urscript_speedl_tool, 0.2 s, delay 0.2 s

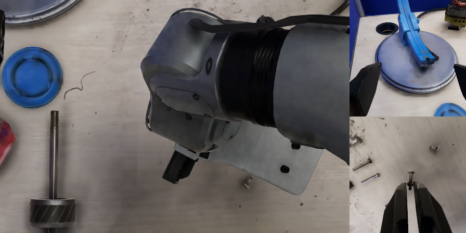R 22 653 16, 19 98 -10, -46 0 -89, 6. L -221 602 124, 26 31 91, 96 -2 -26, 82. Camera 694, -4 100 5, 100 4 0

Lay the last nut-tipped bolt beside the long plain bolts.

speedl(in_tool([-0.049, -0.035, -0.005, -0.26, -0.02, 1.34]), a=5) # right
rq_move(255) # right
speedl(in_tool([0.000, 0.000, 0.000, 0.00, 0.00, 0.00]), a=5) # left
rq_move(0) # left
